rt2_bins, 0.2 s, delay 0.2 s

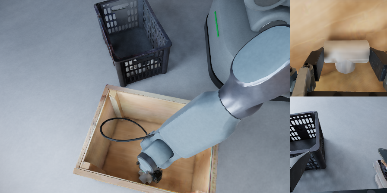R 302 -332 398, 79 21 -57, 27 -96 2, 101. L 318 637 26, 11 13 -99, -78 62 0, 60. Camera 306 713 862, 5 -45 -89, -100 -6 -2

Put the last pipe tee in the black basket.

0 128 128 128 128 128 128 0 129 127 133 128 128 128 127
